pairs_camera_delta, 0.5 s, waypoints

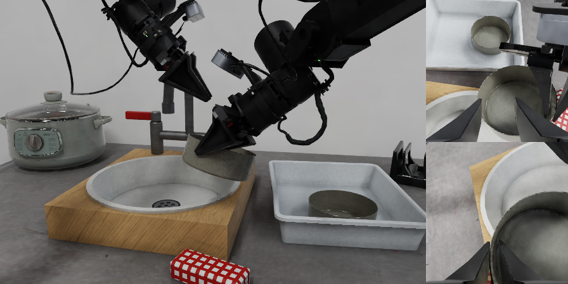R -14 12 534, -76 56 34, 43 5 90, 8. L -15 -78 589, 68 72 12, -8 24 -97, 29. Camera 311, 0 -97 -26

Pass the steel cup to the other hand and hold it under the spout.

R: position x=+23 y=+12 z=-18 rotation rx=+9.5 ry=-6.3 rz=-16.2 grip=-8 | L: position x=+46 y=+38 z=+20 rotation rx=-1.1 ry=+0.4 rz=+3.4 grip=-1
